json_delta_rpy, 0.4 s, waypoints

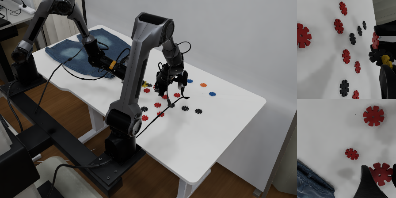R 351 -143 85, 15 49 -86, -77 -49 -42, 30. L 305 -81 99, 37 -83 -42, -16 -50 85, 2. Camera -344 -717 794, 56 51 -66, 67 -74 0

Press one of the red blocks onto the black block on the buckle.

{"right": {"position": {"x": -4.0, "y": 3.6, "z": 0.2}, "rotation": {"roll": 0.1, "pitch": 0.1, "yaw": 0.0}, "grip": 0.00}, "left": {"position": {"x": -0.1, "y": 0.1, "z": -0.1}, "grip": 0.00}}
